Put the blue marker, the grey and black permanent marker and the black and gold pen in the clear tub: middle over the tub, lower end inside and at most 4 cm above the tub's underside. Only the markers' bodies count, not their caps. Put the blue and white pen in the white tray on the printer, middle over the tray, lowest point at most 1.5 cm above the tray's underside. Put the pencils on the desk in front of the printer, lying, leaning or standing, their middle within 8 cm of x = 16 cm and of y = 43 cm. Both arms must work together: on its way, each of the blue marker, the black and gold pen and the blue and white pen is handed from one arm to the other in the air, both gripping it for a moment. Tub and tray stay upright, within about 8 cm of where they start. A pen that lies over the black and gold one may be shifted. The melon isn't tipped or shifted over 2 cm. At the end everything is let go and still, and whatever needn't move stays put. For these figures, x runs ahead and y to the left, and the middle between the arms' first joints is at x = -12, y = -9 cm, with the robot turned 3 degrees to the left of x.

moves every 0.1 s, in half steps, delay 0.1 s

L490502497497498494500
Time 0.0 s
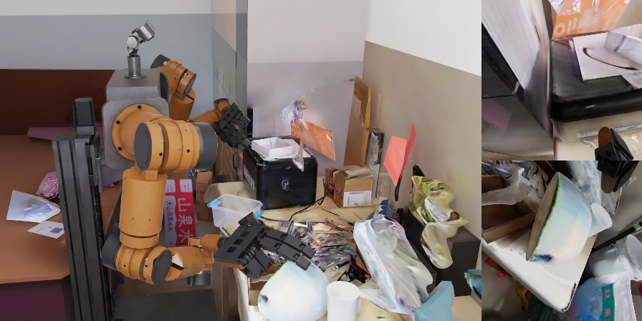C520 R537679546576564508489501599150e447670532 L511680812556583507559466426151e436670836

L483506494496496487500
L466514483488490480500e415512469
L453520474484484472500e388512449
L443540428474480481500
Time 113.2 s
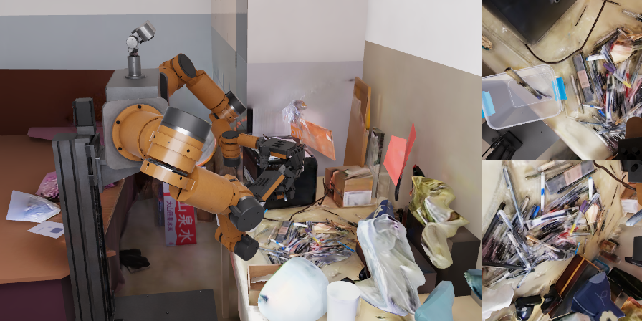C520 R551688685564571528424564510010e496650599 L550685705493596473599510511031e484651815

hold
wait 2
L500500500502500498493
L498498502502500498493
L498498502500500500487
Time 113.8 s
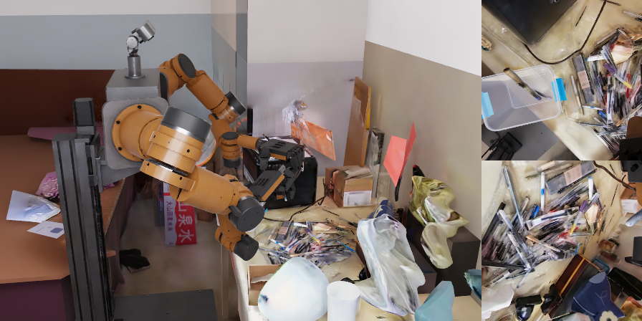C520 R551688685564571528424564510010e496650599 L550685705494596474599509511024e483651815

L500498502500500500493
L500500500500500500495
L500500500500500500491
hold
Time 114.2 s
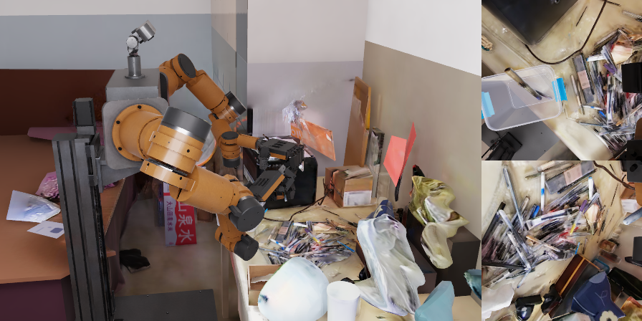C520 R551688685564571528424564510010e496650599 L550685705494596474599509511001e484651815

hold
hold
hold
hold
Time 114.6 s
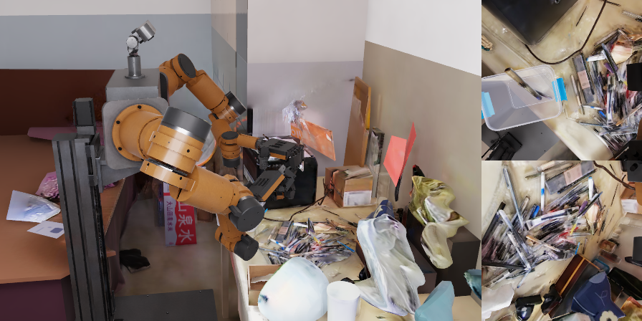C520 R551688685564571528424564510009e496650599 L550685705494596474599509511001e484651815

hold
hold
hold
hold
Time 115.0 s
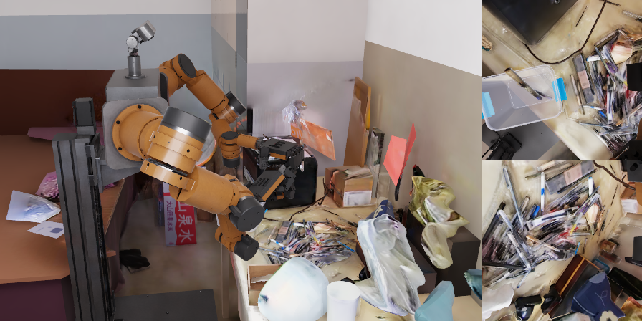C520 R551688685564571528424564510009e496650599 L550685705494596474599509511001e484651815

hold
hold
R502498484498502500515 L500490498500500500530
R504496468498504502515 L501480494500500500530
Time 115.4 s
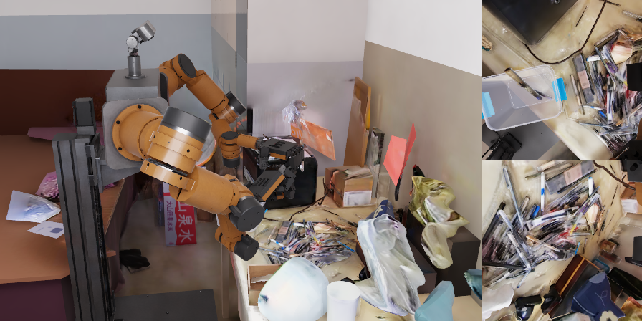C520 R551688684565571527424565510015e497650598 L550685705494596474599509511012e484651815

R511494447497508504500 L501470490498500500508
R513494429496510503500e558488459 L499462490
R516492411496512503500e562490442 L499466492
R519494398495514505500 L501474492
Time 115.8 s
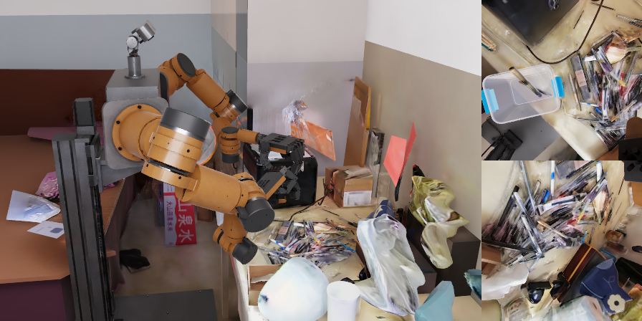C520 R553686671565573521424564513024e508646592 L550678704494596473599509511031e486649814

R516494409495512505500 L501486494
R515494419495510505500 L498496498
R512494441496508503500e527504445
R509496459498506502500e515512447
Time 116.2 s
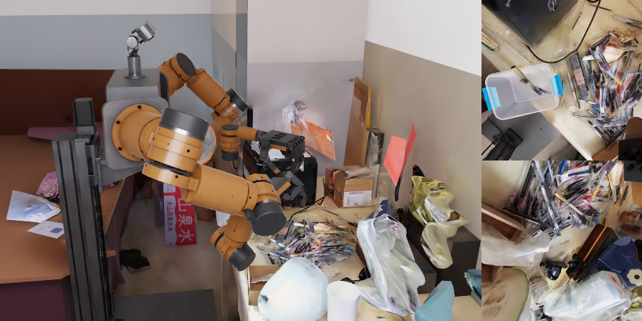C520 R556685652564576513423562517024e518644582 L550675703494596473599509511031e487648813

R505500478
R501500496
hold
hold
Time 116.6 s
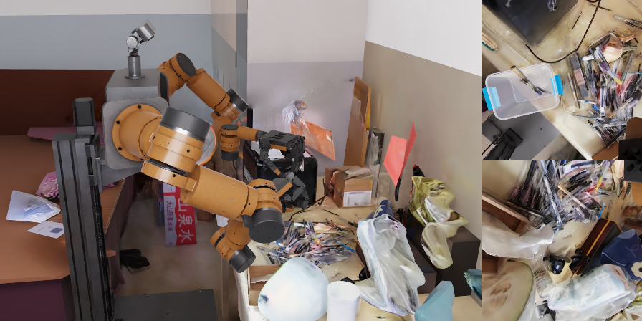C520 R557684648564576511423561518024e519645577 L550675703494596473599509511031e487648813

L502498498502502498500e502498498
L503488492505506493500e502498498
L504472486508508485500e501500496
L504458482511512475500e501502494
L505448478515516466500e501502494
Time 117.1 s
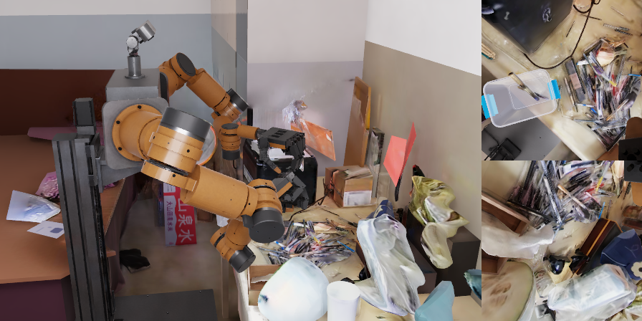C520 R557684648564576511423561518024e519645577 L551671701502598479600499506031e487648812

L507440477520518458500e501502492
L507430475524518453500e502502488
L509422475529516445500e502502486
L507416475532516440500e502502484
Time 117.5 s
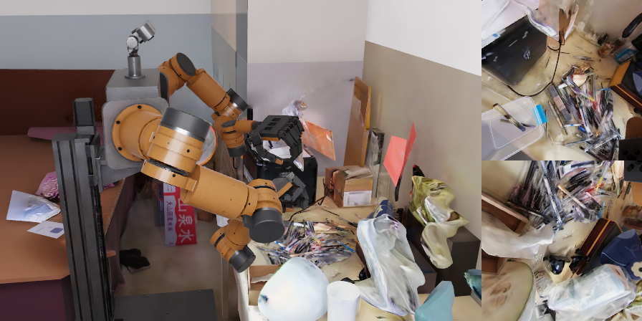C520 R557684648564576511423561518024e519645577 L552659696529595492595470491031e487649811

L505412476535514434500e502502486
L507408479540510429500e502502484
L505408480544506425500e502502482
L500410482547504421500e502502482
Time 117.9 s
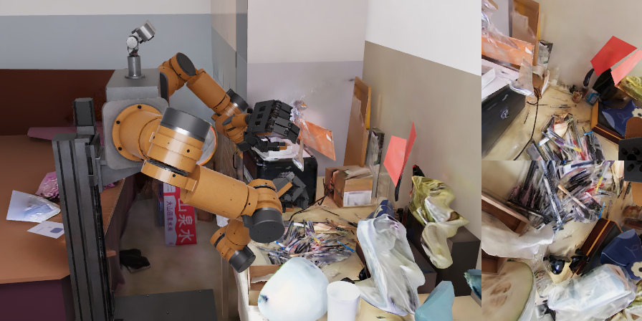C520 R557684648564576511423561518024e519645577 L554637690579560514560429463031e488649807

L498414482551500420500e502500482
L500420484553494418500e503500480
L496430481553492420500e504498482
L502438486557488421500e506496485
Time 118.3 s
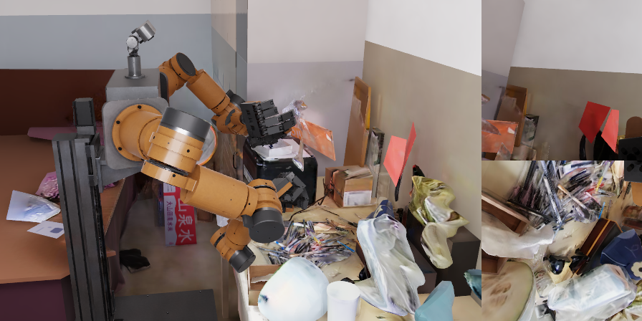C520 R557684648564576511423561518024e519645577 L553618686596490526512428432031e488649803

L502452484558488427500e504498482
L508462485558484429500e502500482
L516478488559482433500e502500482
L523490491558482439500e502498484
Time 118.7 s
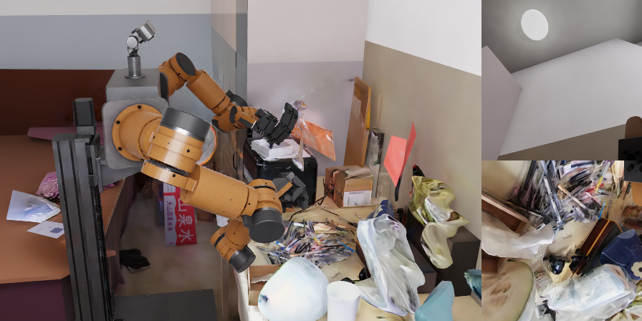C520 R557684648564576511423561518024e519645577 L554608682568428515488469406031e489649799

L531500496557480447500e502498484
L538508503557478453500e502498484
L543514510554478459500e502498486
L545518514551480466500e502498488
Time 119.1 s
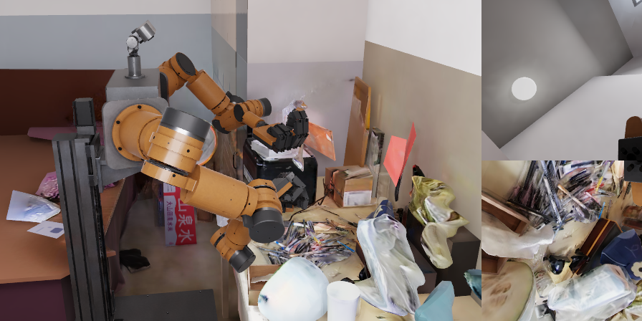C520 R557684648564576511423561518024e519645577 L561609682533407483501518402031e489649796

L544518520544482473500e501498490
L543518524539484479500e501498492
L539518523532484484500e501498492
L532514520526486489500e501498492
